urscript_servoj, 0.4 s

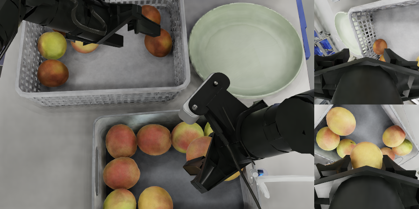R joints 33 83 -61 21 50 -26, 243 -56 123, 17 44 -88, -79 59 15, 50. L joints -14 117 -99 -44 58 11, 452 56 129, 23 -66 -71, 21 75 -63, 74. Camera 3 1 726, 47 2 -88, 1 -100 -2
servoj([0.5758, 1.4561, -1.0609, 0.3657, 0.8766, -0.4625]) # right
rq_move(106) # right
servoj([-0.2385, 2.0396, -1.7277, -0.7698, 1.0061, 0.1970]) # left
rq_move(32) # left

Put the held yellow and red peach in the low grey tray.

servoj([0.6871, 1.4637, -1.1077, 0.1068, 1.0072, -0.0236]) # right
rq_move(118) # right
servoj([-0.3067, 2.2054, -2.0085, -0.4394, 0.9528, 0.0492]) # left
rq_move(30) # left
